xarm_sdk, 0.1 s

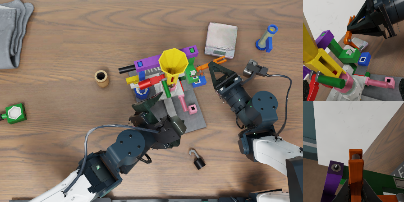R 372 -130 196, 86 51 -5, 12 -29 -95, 12. L 242 -8 221, 74 -63 -25, -65 -58 -48, 90. Camera 22 38 925, 33 0 -95, 0 -100 0
right.set_servo_cartesian([371.5, -130.4, 195.8, -93.0, -18.3, -58.1])
right.set_gripper_position(110)
left.set_servo_cartesian([241.9, -7.9, 221.1, -117.2, -57.4, -106.9])
left.set_gripper_position(842)

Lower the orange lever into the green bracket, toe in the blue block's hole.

right.set_servo_cartesian([369.3, -129.2, 185.8, -94.6, -17.9, -58.1])
right.set_gripper_position(0)
left.set_servo_cartesian([241.9, -7.9, 221.1, -117.3, -57.4, -106.7])
left.set_gripper_position(850)
